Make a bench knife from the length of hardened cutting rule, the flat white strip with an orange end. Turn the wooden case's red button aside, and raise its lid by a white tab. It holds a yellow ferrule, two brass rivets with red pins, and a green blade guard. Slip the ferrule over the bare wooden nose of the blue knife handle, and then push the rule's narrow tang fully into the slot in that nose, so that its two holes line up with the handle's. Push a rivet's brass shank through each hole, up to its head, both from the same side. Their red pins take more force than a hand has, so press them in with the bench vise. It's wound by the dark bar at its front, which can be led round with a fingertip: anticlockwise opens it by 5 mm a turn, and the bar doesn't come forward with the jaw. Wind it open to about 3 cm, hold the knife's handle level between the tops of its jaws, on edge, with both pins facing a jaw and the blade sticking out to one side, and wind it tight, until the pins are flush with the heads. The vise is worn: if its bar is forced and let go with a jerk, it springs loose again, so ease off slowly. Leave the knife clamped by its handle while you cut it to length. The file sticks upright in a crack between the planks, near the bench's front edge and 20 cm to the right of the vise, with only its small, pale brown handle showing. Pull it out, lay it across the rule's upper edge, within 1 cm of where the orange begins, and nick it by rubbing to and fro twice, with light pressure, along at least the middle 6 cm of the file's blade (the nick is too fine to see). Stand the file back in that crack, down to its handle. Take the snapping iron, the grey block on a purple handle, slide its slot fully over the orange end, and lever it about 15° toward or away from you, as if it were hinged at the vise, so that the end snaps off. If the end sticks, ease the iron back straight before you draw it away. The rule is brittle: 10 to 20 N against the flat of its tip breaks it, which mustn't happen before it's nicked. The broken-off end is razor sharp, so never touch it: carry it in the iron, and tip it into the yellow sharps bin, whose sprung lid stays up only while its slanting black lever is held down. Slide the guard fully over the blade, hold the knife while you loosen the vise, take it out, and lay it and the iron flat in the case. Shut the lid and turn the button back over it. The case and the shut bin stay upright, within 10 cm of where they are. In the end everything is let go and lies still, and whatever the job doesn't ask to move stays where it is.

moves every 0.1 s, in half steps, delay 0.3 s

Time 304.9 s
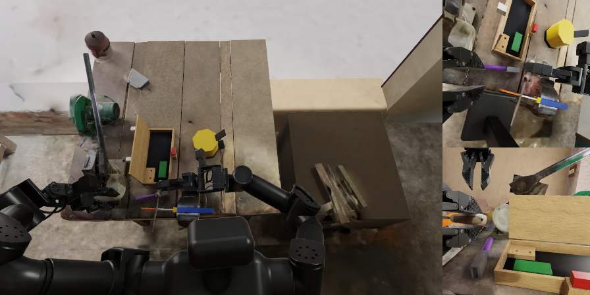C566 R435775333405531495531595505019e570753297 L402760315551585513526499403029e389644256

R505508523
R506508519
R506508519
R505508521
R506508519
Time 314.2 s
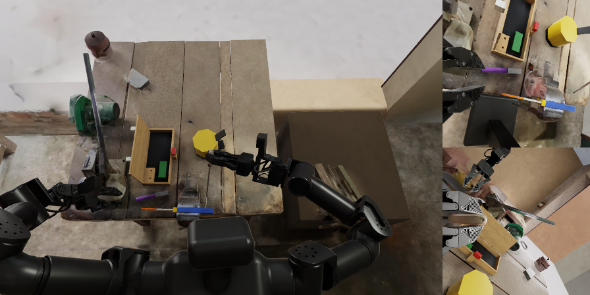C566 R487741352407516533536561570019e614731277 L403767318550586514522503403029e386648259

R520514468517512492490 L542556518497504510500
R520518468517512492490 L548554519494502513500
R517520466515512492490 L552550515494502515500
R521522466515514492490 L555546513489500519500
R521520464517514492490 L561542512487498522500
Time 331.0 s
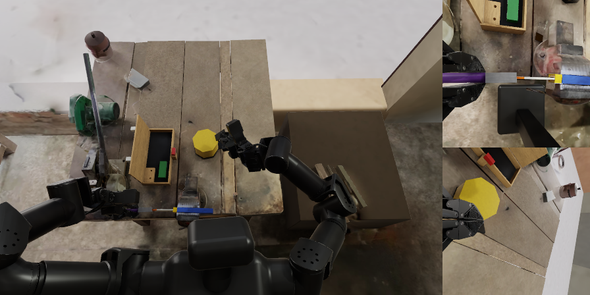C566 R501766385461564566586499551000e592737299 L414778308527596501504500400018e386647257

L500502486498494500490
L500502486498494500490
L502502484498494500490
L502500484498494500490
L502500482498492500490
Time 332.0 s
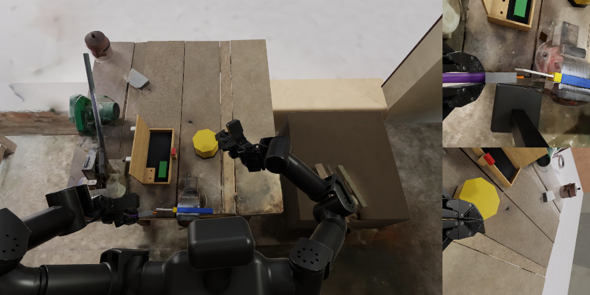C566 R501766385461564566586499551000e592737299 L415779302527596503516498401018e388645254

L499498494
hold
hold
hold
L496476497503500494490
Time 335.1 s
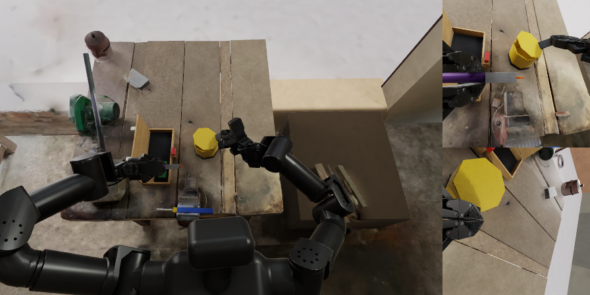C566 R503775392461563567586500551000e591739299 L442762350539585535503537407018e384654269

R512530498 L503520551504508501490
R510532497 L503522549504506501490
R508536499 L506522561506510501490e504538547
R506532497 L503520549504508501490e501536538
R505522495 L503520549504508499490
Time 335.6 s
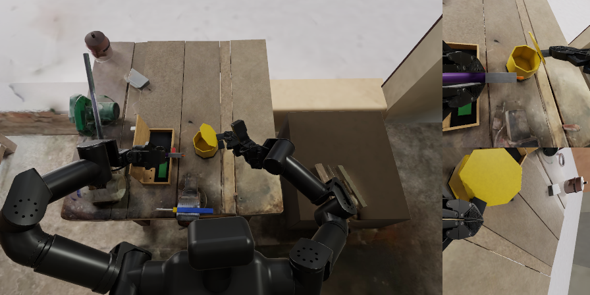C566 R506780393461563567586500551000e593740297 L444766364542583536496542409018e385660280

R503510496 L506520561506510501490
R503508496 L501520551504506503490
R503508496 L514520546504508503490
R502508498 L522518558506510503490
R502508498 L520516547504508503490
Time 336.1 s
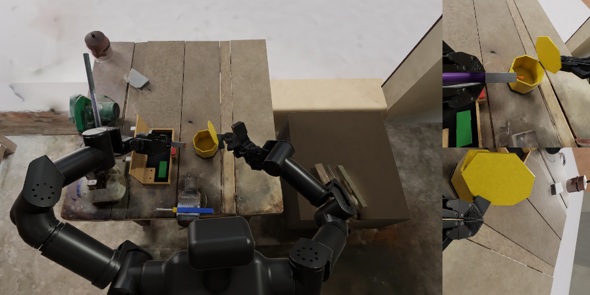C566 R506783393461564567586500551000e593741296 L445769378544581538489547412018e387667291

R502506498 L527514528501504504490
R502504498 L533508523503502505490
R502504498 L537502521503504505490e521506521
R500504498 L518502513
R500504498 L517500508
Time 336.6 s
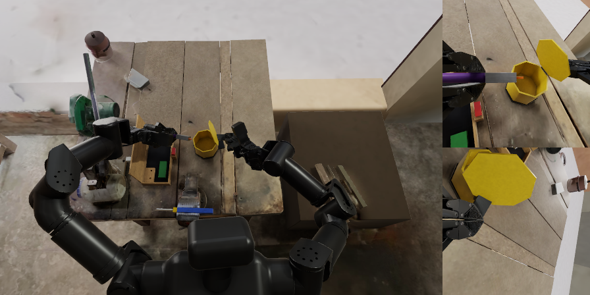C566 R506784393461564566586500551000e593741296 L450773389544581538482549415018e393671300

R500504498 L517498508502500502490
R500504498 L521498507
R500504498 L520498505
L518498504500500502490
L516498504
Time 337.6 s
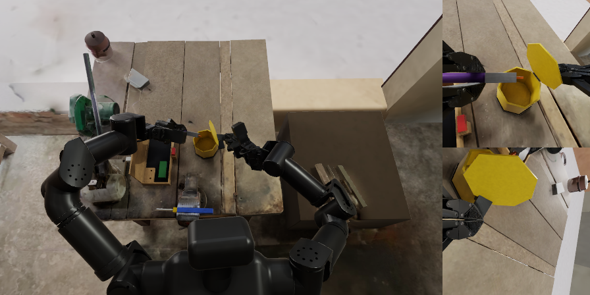C566 R506784393461564566586500551000e593741296 L459773392541582539479550416018e400670305

hold
L503494506509508511490
L505490511517514524490
L511486508521518527490
L511486508521520527490
L509488507521520525490
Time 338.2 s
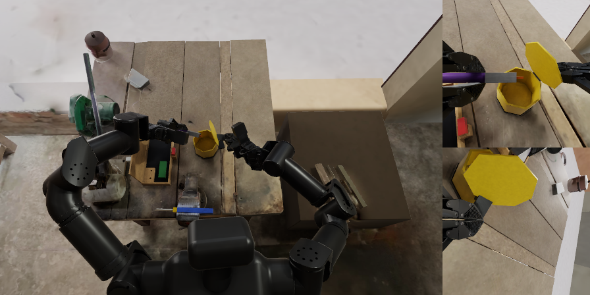C566 R506784393461564566586500551000e593741296 L460772393537583541474552419018e402669305

L511488508523522523490
L511490508523522523490
L511490508523522523490
L514490504523524521490
L512490502524524519490e514488498
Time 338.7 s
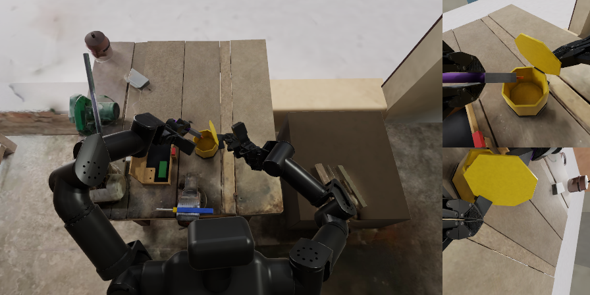C566 R506784393461564566586500551000e593741296 L463769396527581552448558437018e411662306

L512492502524522519490e510494499
L514492500522522517490
L518494498522524517490
L514494500524524517490
L515496496524524517490
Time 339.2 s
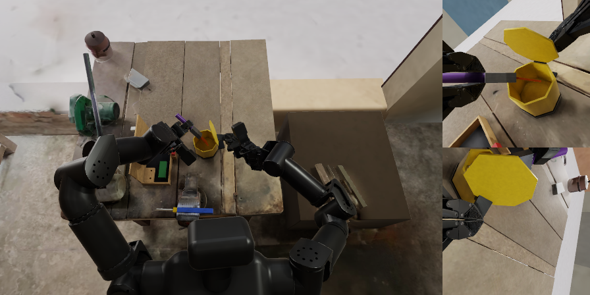C566 R506784393461564566586500551000e593741296 L466767398525573564427558463018e416658306

L513496494524524517490e497508506
L515496494524526517490e489514507
L513500492522524513490
L511500491520522513490
L510500489518520513490
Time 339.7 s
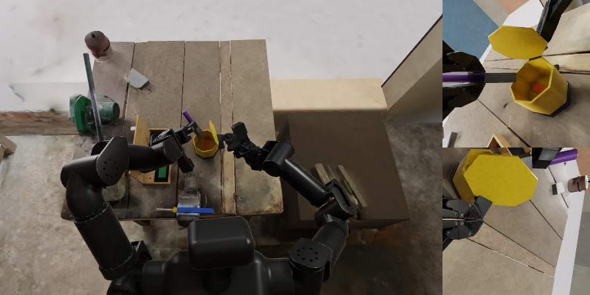C566 R506784393461564566586500551000e593741296 L471764398530561573413550495018e420657307

L507500493515516508490e489514505
L507502491515516508490e481518506
L503500492517518508490
L503502492513516510490
L501504496505506505490
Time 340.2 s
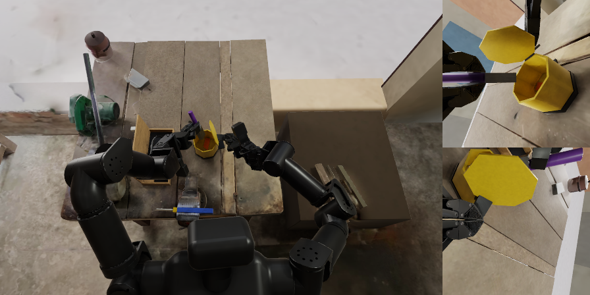C566 R506784393461564566586500551000e593741296 L474762397539550577410539520018e421659309

Le488506500
Le486504498
hold
hold
hold
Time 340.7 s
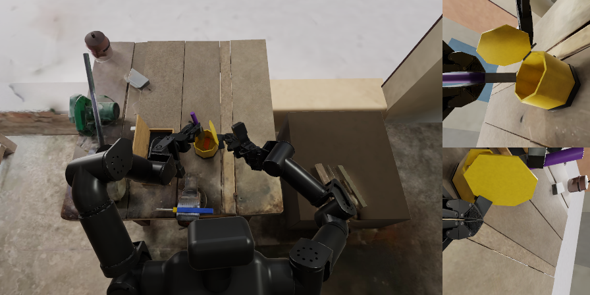C566 R506784393461564566586500551000e593741296 L475762395544546577411534530018e420661310

L470488498
L442478496
L425470500
L451476501
L453478502499494496490e455490472
L444476496495492491490e445490462
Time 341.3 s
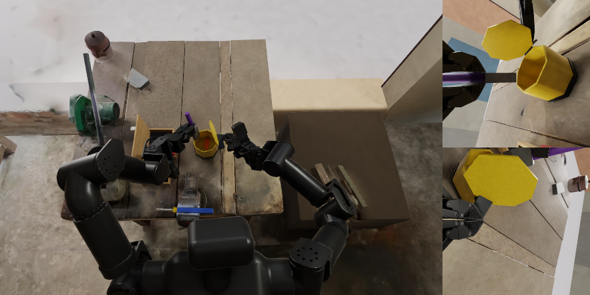C566 R506784393461564566586500551000e593741296 L468760395544546577411534530018e416659307

L441476502495490491490
R500484498 L469482504494484485490
R498470498 L487490504489476476490
R490456501 L498498500486476472490
R486454502 L502498500488476472490
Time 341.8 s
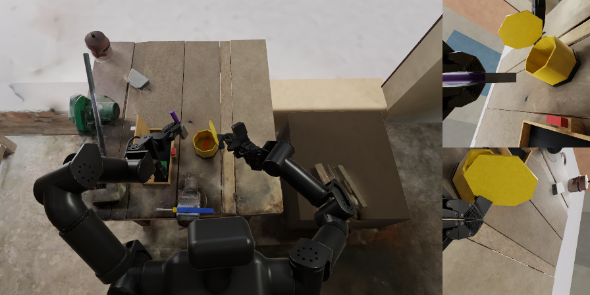C566 R506784392461565566586500551000e593741296 L456756394541547578411540523018e406657300

R476458499 L502500502487476474490
R474462498 L504502501485476474490
R473462492 L504502501486476472490
R476458487 L504502501486476472490
R487448474506498501500 L502502500485476474490
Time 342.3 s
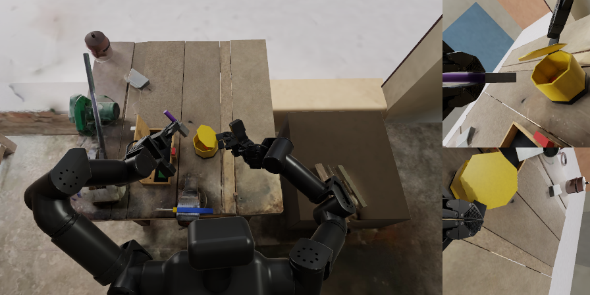C566 R504777391462565566586499551000e592739298 L454756395534548581421561497018e398661297

R501440464510494499500 L502502500485476474490
R514458459519488493540 L502502500485476474490
R518478458528482490540 L502502500487476474490
R514494454528478490536 L504502501488476472490
R514502454528478488518 L504504501486476472490
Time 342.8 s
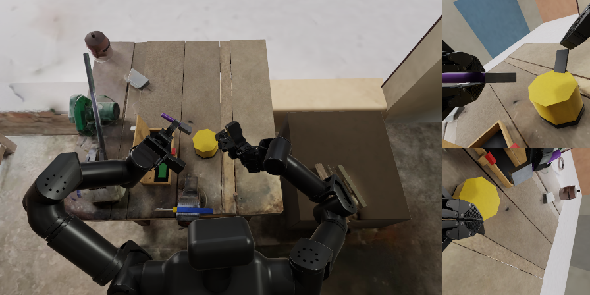C566 R501766385460562568584495553003e593738297 L454756395527552581441576472018e392667296

R514502454528478488507e552492442 L502504502485476474490
R513504451528478490500e550488440 L497502504487476474490
R513504451528478490500 L496504501487474474490
R515508450526478487500 L494506503489472476490
R515506452526480489500 L494508503491472477490
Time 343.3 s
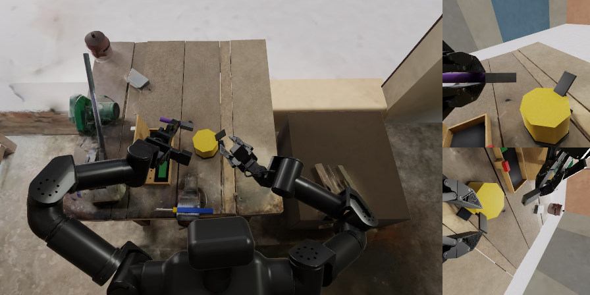C566 R505763375453547575571470563043e607735285 L454757395522556580470582451018e388674297

R514506454526480489500 L492512501491470479490
R513510451526478487500 L488514500491468479490
R513508451526478487500 L490516499493470481490
R513510451526478489500 L484520498492468483490
R512510453526480489500 L482524498492466483490
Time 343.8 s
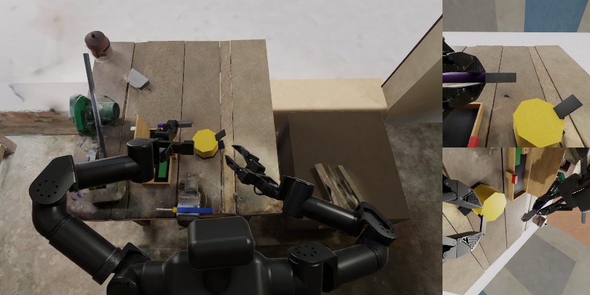C566 R509763365442531575554446564043e618728272 L451760395513561579502579439018e387680299

R511514451526480489500 L480524499494466485490
R507510448528480490500 L476528497496466487490
R505514448526480489500 L475532495495464489490
R499514445526478489500 L473534494495464489490
R496514443527478492500 L471534494495464491490
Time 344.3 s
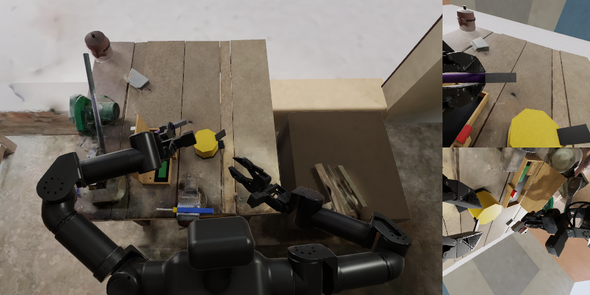C566 R511763352430518569535425555043e623721263 L445765394498564577534573440018e390687303

R492516440527480492500 L467536493497462494490
R485518435525480491500 L469536494497464495490
R479518433523480493500 L469538494497466495490
R486512456515488496500 L480524497498478498490e509526509
R480514457512488498500 L482524496498480498490
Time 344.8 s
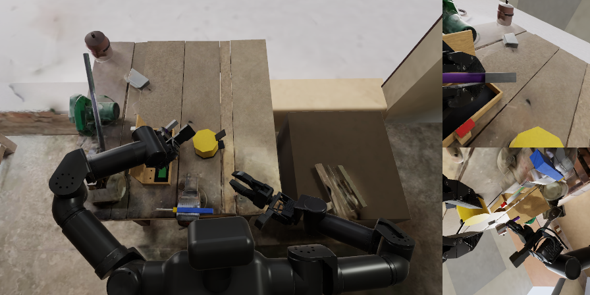C566 R509766337419508557518409538043e624719260 L437773392477568570558567454018e393693307

R471514446519484496500 L479526493499474496490
R471516444517484496500 L477528493498476498490
R471516444517486496500 L476526495498476498490
R470518441519484496500 L476526495498474498490
R470516441516484498500 L476526495498476498490
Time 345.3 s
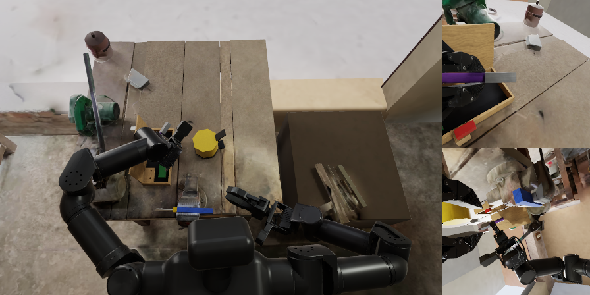C566 R504771323411504546508403523043e624721259 L430779390464570562569565468018e396699309

R473516448514486498500 L478524495498478498490
R474514452514488498500 L478522495498478498490e515498510
R477510459512490498500 L484518496498482498490e517492510
R482508467508492497500 L486510500500486502490
R485504476506494499500e495514489 L488504502500488500490
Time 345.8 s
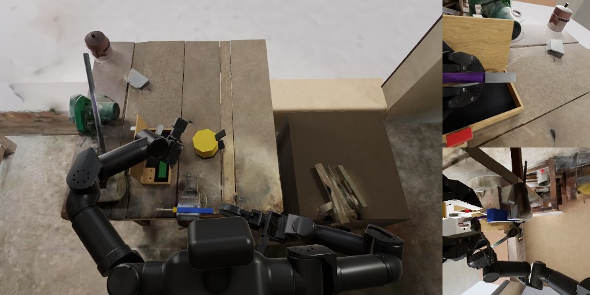C566 R497775309406501534502400508043e622726259 L425786389453572551576562483018e398703311

R492500487e497512492 L488510498500488500490
R497498495 L486512498500488500490
L488514496498488500490e513490508
L488512498498488500490e513486508
L488504502502490500490
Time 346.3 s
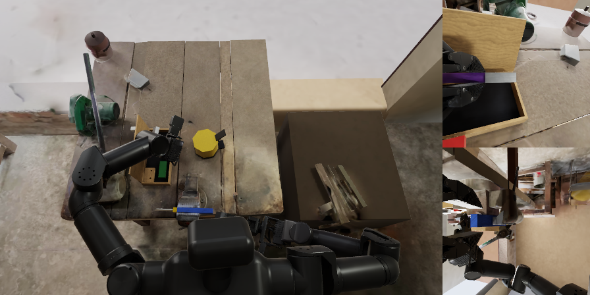C566 R493777303404501529500400501043e621728257 L421789388448573545578562492018e400703312

L490504503502490498490
L490508499500490500490
L492504499e509490505
Le507486505
L499496504
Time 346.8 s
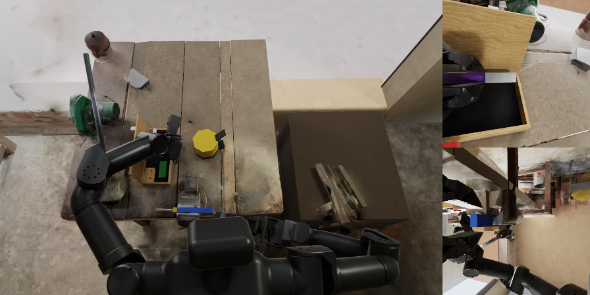C566 R493777303404501529500400501043e621728257 L418792387444574539580561499018e402702313

L504496503
L502498500
hold
hold
hold
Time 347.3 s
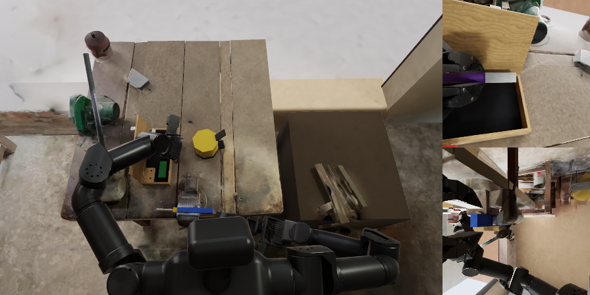C566 R493777303404501529500400501043e621728257 L418792387444573538579561501018e403701314

L500506502
L500512502
L498512500
L496514499500502500490
L498516502e508490503
L496514499e509488505
L498506502
L499508504
L500512502
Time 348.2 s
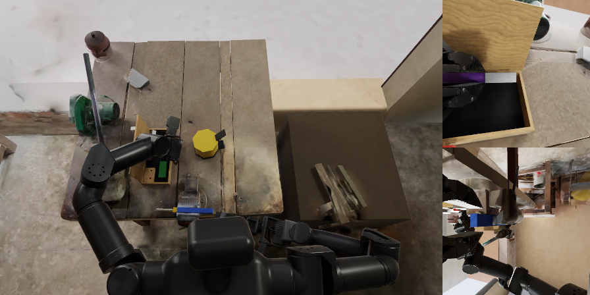C566 R493777303404501529500400501043e621728257 L418796387444574538580560500018e404701314

L498514502502502500490
L498514502
L498514498e508494503
L498512498e509492505
L498504502
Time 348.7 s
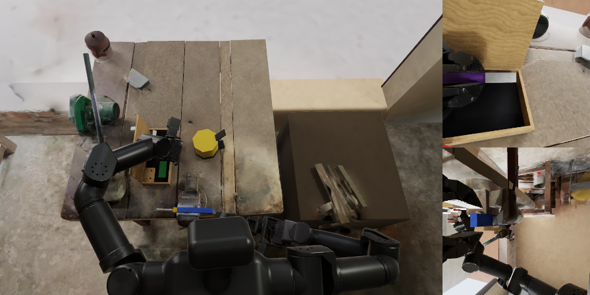C566 R493777303404501529500400501043e621728257 L418798388444573539580560500018e405701315

L500506502
L500508500
L500510500
L500500500
L500500500
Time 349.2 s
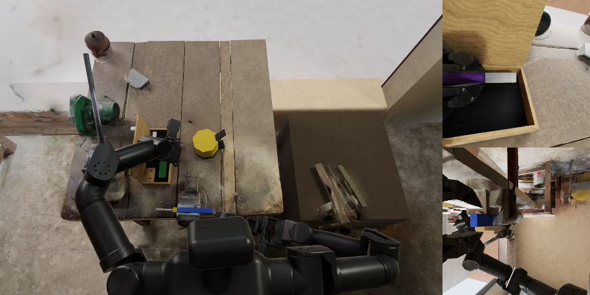C566 R493777303404501529500400501043e621728257 L417800387444573539580560500018e406701315

hold
hold
hold
L500500500500500500514
L500498500500500500506
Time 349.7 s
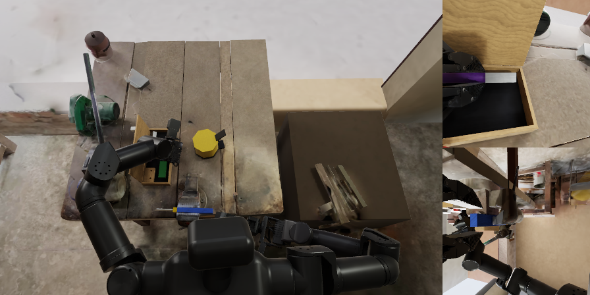C566 R493777303404501529500400501043e621728257 L417800388444573540580561500018e406701315

L500494500
L500492498
L511480491
L520470485
L529450482500508488500
L531436480499516476500e448436467
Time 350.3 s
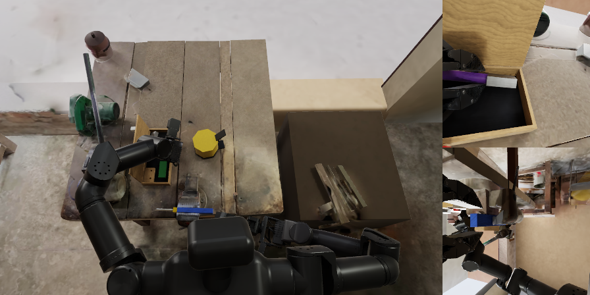C566 R493777303404501529500400501043e621728257 L418799387444573539580561500023e405699315

L520432487500518470519e436436453
L514436490500518470519
L510456487504516468514
L512472484507516467506
L509494475509512467500
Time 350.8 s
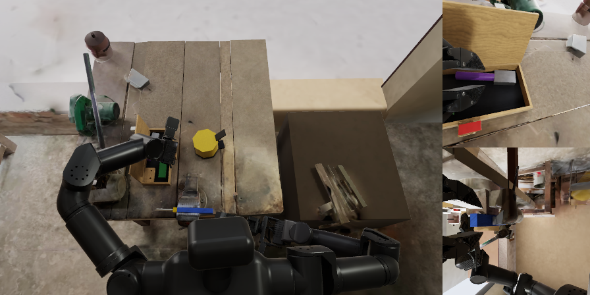C566 R493777303404501529500400501043e621728257 L425787382463582543588546489032e396690308

L507504475511510467500
L510518469511510465500
L507526467513508465500
L505532464510506469500
L503534466507504475500
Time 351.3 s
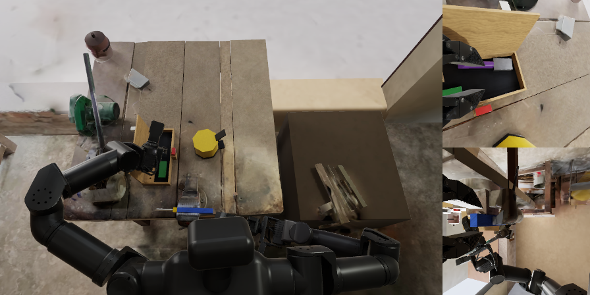C566 R493777303404501529500400501043e621728257 L430783378495585553596519478042e379691292

L503528474507502479500
L500520482504500488500
L500516484503502492500
L506512487505504491500
L502516484503502490500
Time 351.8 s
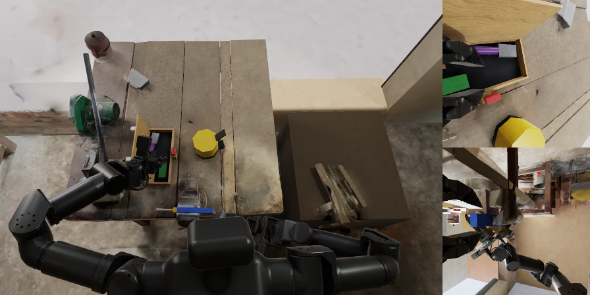C566 R493777303404501529500400501043e621728257 L432789372518578560597498474042e370699277

L502516486503502490500
L502516488503502490500
L502516486503500490500
L500514488501500492500
L501510490
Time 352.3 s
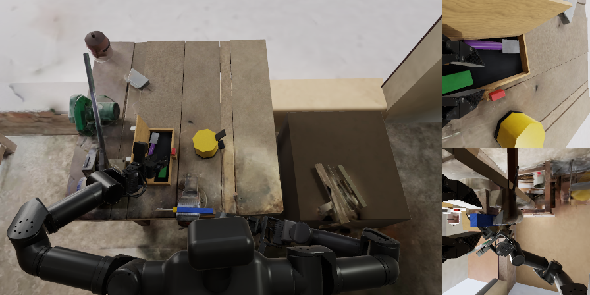C566 R493777303404501529500400501043e621728257 L433792370526573563595492471042e368702272

L498502498
hold
hold
L498516500
L500528500
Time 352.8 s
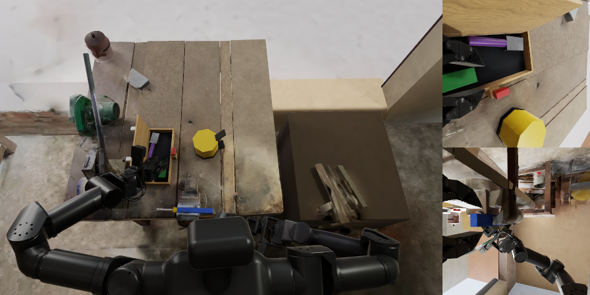C566 R493777303404501529500400501043e621728257 L433794368529571563595487470042e367704270

L501526496
L501520496
L500518500
L500518498
L500518498
L496512497501492506500
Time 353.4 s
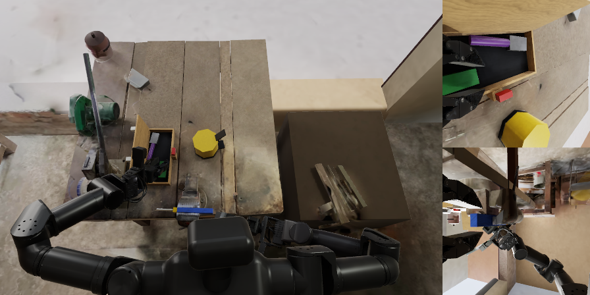C566 R493777303404501529500400501043e621728257 L433798369529571564595487471042e368704272

L493508495503482510500
L500504488501480510500
L500506486499482510500
L499504490501482508500
L499504490501482508500
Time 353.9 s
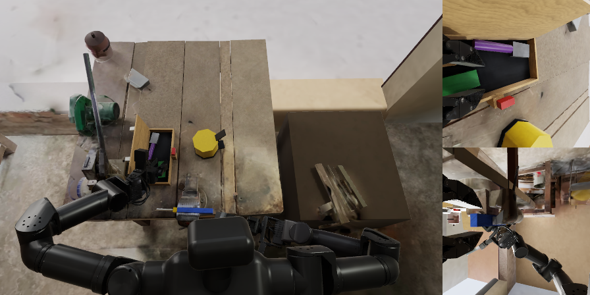C566 R493777303404501529500400501043e621728257 L431800369519571567598493480042e369705274

L503504490499492504500
L509502495
hold
hold
L502500498500500500492
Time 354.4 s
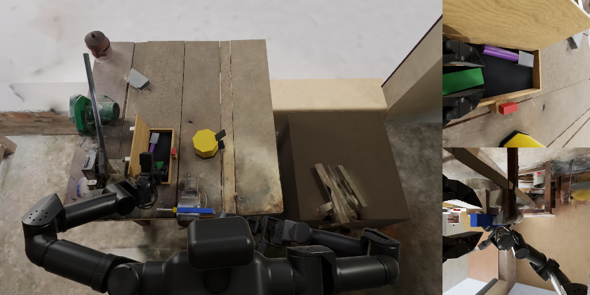C566 R493777303404501529500400501043e621728257 L430801367505572569600500493042e370706278

L502500498500500500492
L502500500500500500484
L502500500500500500484
L500500500500500500484
L500500500500500500484
L500500498500500500492
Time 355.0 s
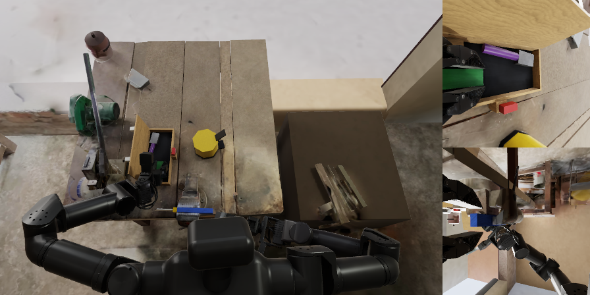C566 R493777303404501529500400501043e621728257 L430801367505572569600500493033e371706278

L500500498500500500492
L500500500500500500492
hold
hold
hold
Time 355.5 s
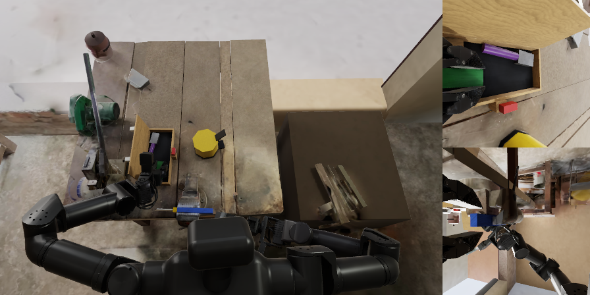C566 R493777303404501529500400501043e621728257 L430801367505572569600500493032e370706276

L501456494504504501490
L504410488508508501490
L506400485520514499490
L509418477529522498490
L506444458525524497490
L504448458525524497490
L502452458526524500490
L500456458526522500490
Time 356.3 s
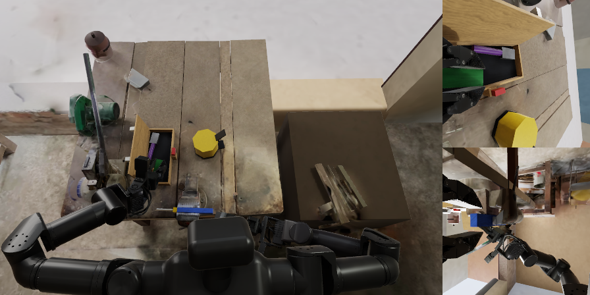C566 R493777303404501529500400501043e621728257 L433783362516561577597502477032e366706260

L494464455526520503490
L490468454525520507490
L486476452525520509490
L482480453527518512490
L476492454526514516490
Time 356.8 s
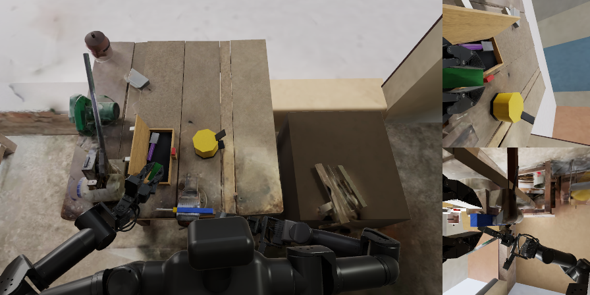C566 R493777303404501529500400501043e621728257 L435770352535541584589513456032e366709234

L476494454524514517490e524506441
L474496456524514517490e525508447
L467492461528512518490
L469498461528512520490
L469500461527510522490
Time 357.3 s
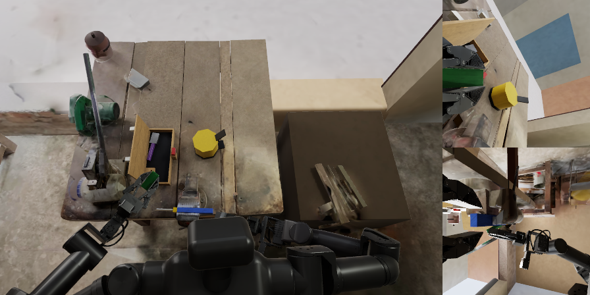C566 R493777303404501529500400501043e621728257 L432765340547525585576537447032e371709217

L469500461527510522490
L469500463527510522490
L468504465527510522490
L470504466527510522490
L476506468527510522490
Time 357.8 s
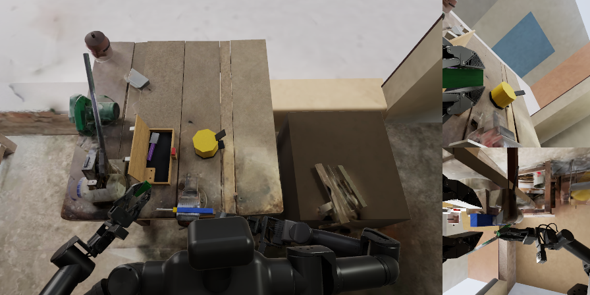C566 R493777303404501529500400501043e621728257 L426763329554512583560564452032e375711210

L480506469527508522490
L484508472527508524490e524544483
L485510474529510524490
L491512479529508522490
L497516479529508522490
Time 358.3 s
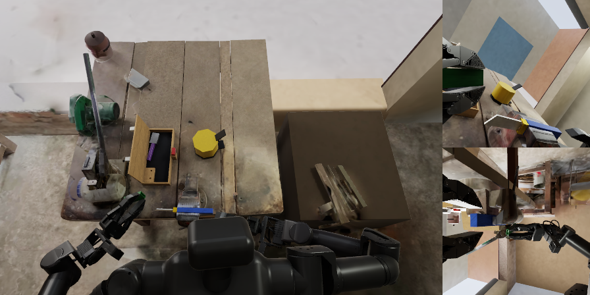C566 R493777303404501529500400501043e621728257 L422765319562504578539585465032e379717207

L507522481527508522490
L508524487523506521490
L509514493518504515490
L511510495515502510490
L513510496511502508490
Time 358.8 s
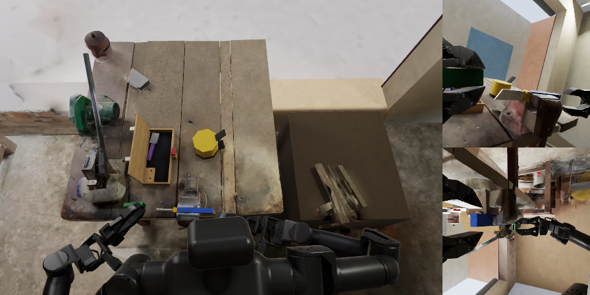C566 R493777303404501529500400501043e621728257 L422771311569501572515598484032e385728204

L512510498509502505490
L510508499507502505490
L510508499507502505490
L510508497507502505490
L510508497505502505490
